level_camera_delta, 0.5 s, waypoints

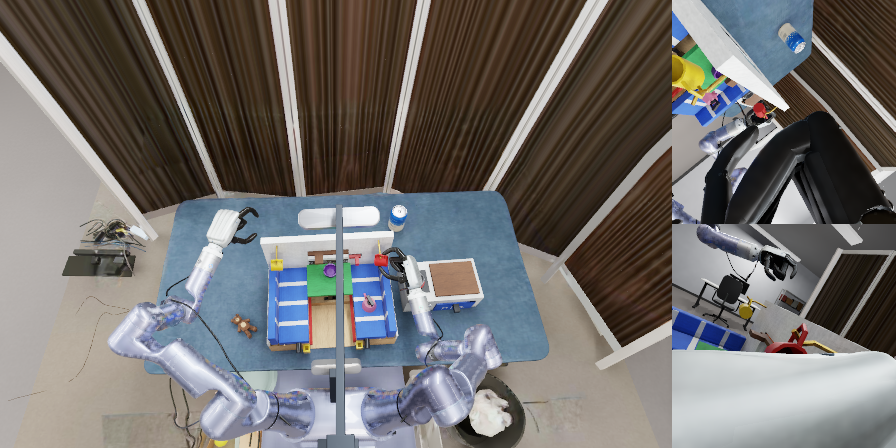R 152 1149 538, -96 -15 25, 29 -49 82, 37, tips -19 91 126, -33 121 145, -31 77 88, -46 80 76, -61 81 63. L -241 1012 589, 87 45 22, 11 -61 78, 49, tips 21 89 121, 42 130 141, 32 81 73, 48 82 65, 64 82 55. Camera 1389, 0 86 51, 100 0 0

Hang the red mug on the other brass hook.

R499510507500500500463t500500500i500500500m500500500 L500500500500500500506t500500500i500500500
